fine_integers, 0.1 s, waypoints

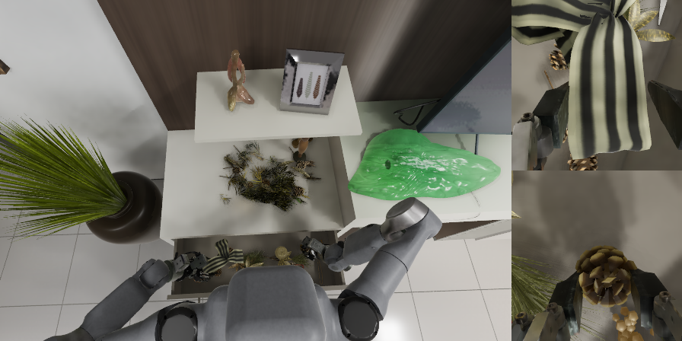R 269 -214 -156, 27 25 -93, 82 -56 9, 39. L 181 210 -5, 15 -56 -81, -89 -43 14, 60. Camera 64 25 1258, 40 -1 -91, -3 -100 -1
26870,-21351,-15619,-26365,-14247,-5496,3856,18133,21027,-466,22666,-13530,6057,6038

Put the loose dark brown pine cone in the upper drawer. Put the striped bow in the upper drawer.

27041,-21332,-15807,-26372,-14191,-5416,0,17540,21245,-9066,23173,-13642,5844,2061
